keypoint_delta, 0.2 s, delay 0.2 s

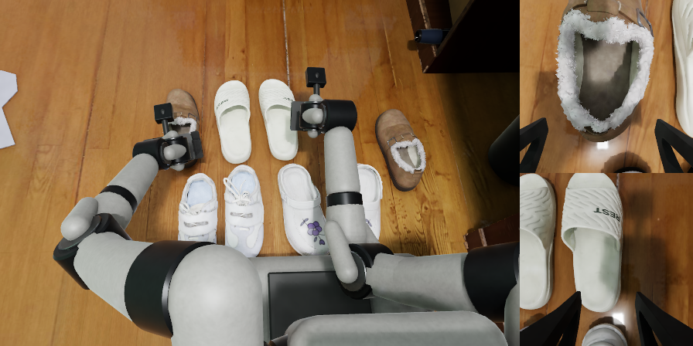R 120 826 496, -15 85 51, 99 14 6, 45. L -201 897 443, -2 86 50, 98 -7 16, 89. Camera 988, 1 92 38, 100 -1 0

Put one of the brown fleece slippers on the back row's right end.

R508494505499498502508498502 L500500500504500500495500499
